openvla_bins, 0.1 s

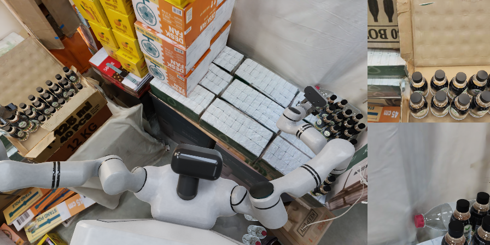R 609 -81 1060, 68 -20 70, 56 77 -32, 50. L -644 -25 834, -35 7 93, 65 -70 30, 25. Camera 1073, 0 -39 -92

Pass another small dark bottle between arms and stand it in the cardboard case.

133 127 133 128 128 128 196 123 132 138 127 130 127 0
